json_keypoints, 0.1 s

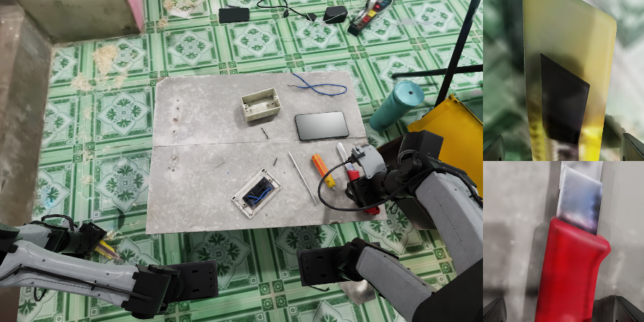R 176 -282 15, 14 5 -99, 32 -95 0, 62. L 112 499 -252, -6 -2 -100, 82 -57 -4, 69. Camera 79 64 668, 29 -7 -95, -10 -99 4
{"right": {"points": [159.9, -287.7, 133.6, 163.2, -243.2, 14.8, 189.5, -321.0, 14.8]}, "left": {"points": [120.1, 501.6, -131.8, 148.8, 474.3, -253.4, 75.9, 524.3, -249.7]}}

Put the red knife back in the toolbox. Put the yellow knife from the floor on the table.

{"right": {"points": [159.2, -287.4, 130.6, 162.2, -242.0, 12.2, 187.3, -320.3, 11.4]}, "left": {"points": [120.3, 501.0, -133.9, 148.2, 472.7, -255.4, 76.6, 524.2, -251.8]}}
